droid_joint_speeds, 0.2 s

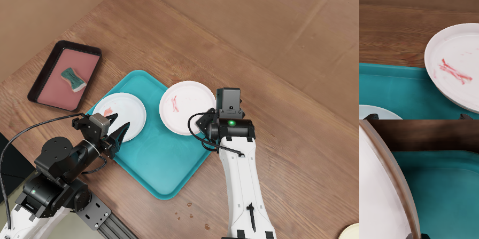R joints 37 131 108 -47 -11 46, 403 94 76, 16 36 -92, -8 -92 -38, 3. L joints 11 3 5 -17 7 -1, 233 273 164, 97 6 -24, 7 -100 4, 42. Camera 167 7 761, 27 23 -93, 65 -76 0

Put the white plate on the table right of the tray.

[-0.21, -0.40, -0.65, 0.24, -0.02, 0.03, 1.00, 0.59, 0.30, 0.22, -0.30, 0.47, 0.00, 0.55]
